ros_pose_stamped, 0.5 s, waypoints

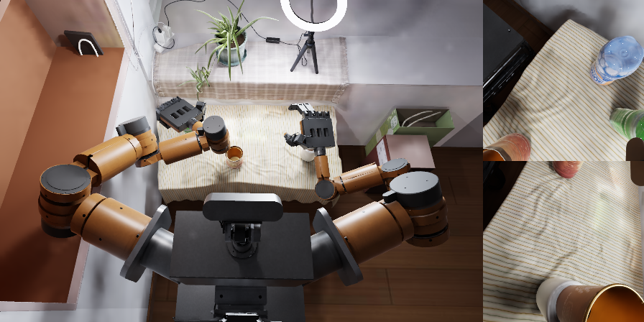R 485 -210 231, 31 49 -81, -89 46 -6, 99, tips -94 -62 158, -139 -166 150, -115 -187 147, -37 -90 42, -19 -109 34. L 524 268 191, 0 -1 -100, 11 99 -1, 102, tips -94 62 158, -141 170 150, -116 189 146, -37 90 41, -19 109 33. Camera -221 3 1391, 42 0 -91, 1 -100 1
right_pose: {position: {x: 0.4846, y: -0.2098, z: 0.2310}, orientation: {x: -0.502, y: 0.808, z: 0.134, w: 0.276}}
right_gripper: {position: 0.0992}
right_thumb: {thumb_x: -0.0939, thumb_y: -0.0624, thumb_z: 0.1581}
right_index: {index_x: -0.1393, index_y: -0.1664, index_z: 0.1496}
right_middle: {middle_x: -0.1153, middle_y: -0.1875, middle_z: 0.1472}
right_ring: {ring_x: -0.0373, ring_y: -0.0901, ring_z: 0.0424}
right_little: {little_x: -0.0194, little_y: -0.1092, little_z: 0.0336}
left_pose: {position: {x: 0.5236, y: 0.2683, z: 0.1913}, orientation: {x: -0.055, y: -0.998, z: 0.006, w: 0.001}}
left_gripper: {position: 0.1016}
left_thumb: {thumb_x: -0.0944, thumb_y: 0.0618, thumb_z: 0.1584}
left_index: {index_x: -0.1413, index_y: 0.1701, index_z: 0.1495}
left_middle: {middle_x: -0.1157, middle_y: 0.1891, middle_z: 0.1464}
left_ring: {ring_x: -0.0371, ring_y: 0.0904, ring_z: 0.0413}
left_little: {little_x: -0.0188, little_y: 0.1090, little_z: 0.0334}

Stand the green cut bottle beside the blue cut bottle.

finished: true
